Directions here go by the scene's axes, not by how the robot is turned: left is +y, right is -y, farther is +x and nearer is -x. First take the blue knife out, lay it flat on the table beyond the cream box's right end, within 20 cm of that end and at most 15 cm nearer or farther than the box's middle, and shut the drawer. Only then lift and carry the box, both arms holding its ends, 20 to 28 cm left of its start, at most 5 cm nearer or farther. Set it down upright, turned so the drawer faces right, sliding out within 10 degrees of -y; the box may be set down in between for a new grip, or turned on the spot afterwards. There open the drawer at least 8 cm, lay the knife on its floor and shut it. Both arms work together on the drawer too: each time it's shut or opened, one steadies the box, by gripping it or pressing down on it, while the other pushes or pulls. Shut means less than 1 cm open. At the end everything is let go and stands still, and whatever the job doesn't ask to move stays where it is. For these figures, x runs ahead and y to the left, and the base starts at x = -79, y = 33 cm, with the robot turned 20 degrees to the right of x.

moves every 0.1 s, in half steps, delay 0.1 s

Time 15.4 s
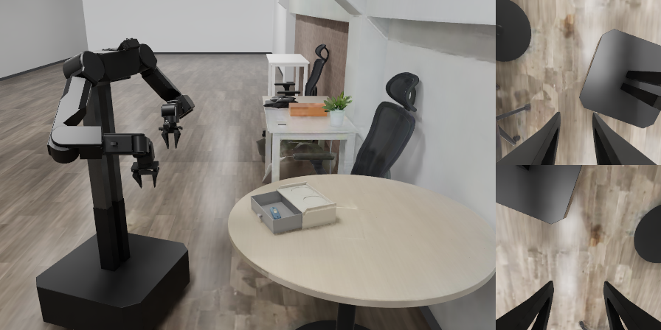C520 R403671659502599510600497506051e344606613 L415655737506595469400507501034e422620830

B521498504
B521498504
B521498505
B520498505
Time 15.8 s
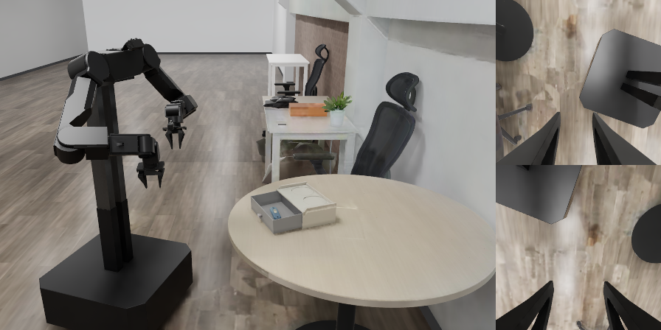C520 R408671657502599510600497506051e350606612 L419655736506595469400507500034e426620829

B520498505
B520498504
B521498504
B521498504
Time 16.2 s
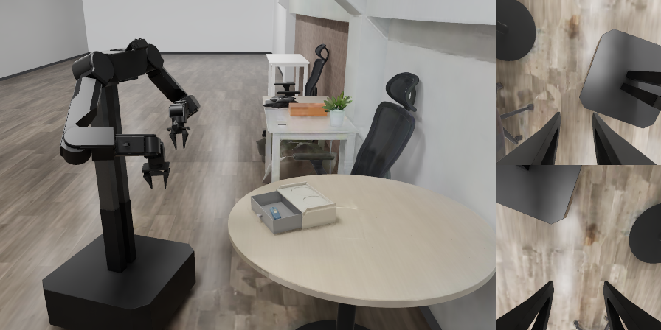C520 R414671656502599511600497507051e356606610 L424655735507595469400507499034e430620828

B521499504
B521499505
B521499505
B521499505
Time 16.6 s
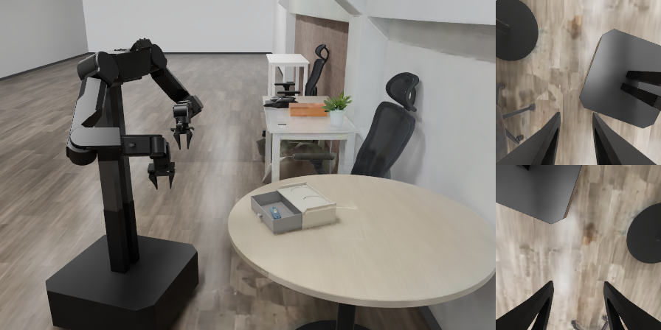C520 R419671655502599511600497508051e362606608 L429655734507595469400507498034e434620827

B521499504
B520499504
B520499504
B520499505
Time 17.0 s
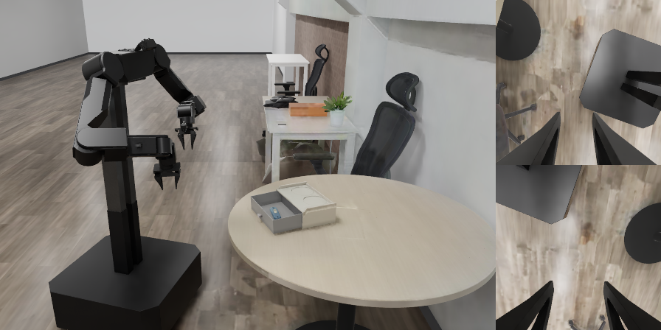C520 R425671654502599511600497509051e368606607 L434655733507595469400507497034e438620826

B521499505
B521499505
B521499504
B521499504
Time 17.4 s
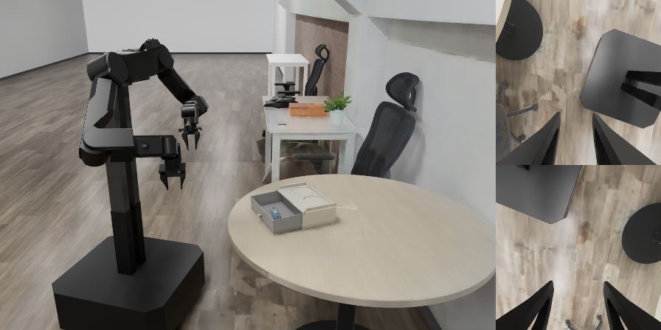C520 R430671653502599511599497510051e374606605 L439655732508595469400507496034e442620825

B521499504
B521499504
B521500505
B520500505
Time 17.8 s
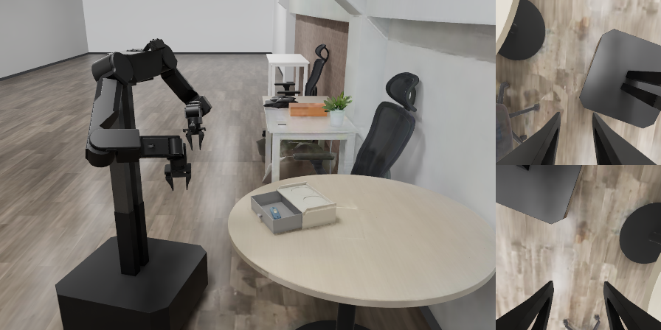C520 R436671652502599511599497511051e380606604 L443655731508595469400507495034e446620824

B520500504
B520500504
B521500504
B521500505
